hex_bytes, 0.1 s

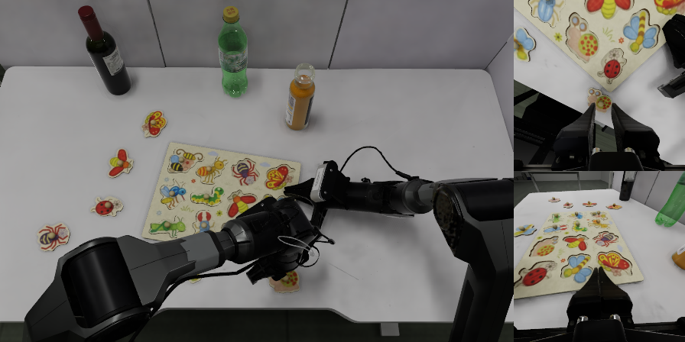R 81 830 352, -85 46 25, 28 0 96, 0. L 56 789 189, 4 100 -1, 83 -2 55, 26. Camera 847, 1 90 43, 100 -1 0

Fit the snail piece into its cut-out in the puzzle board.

8008008007F2800808FFF7E680580E7F380581DB9B
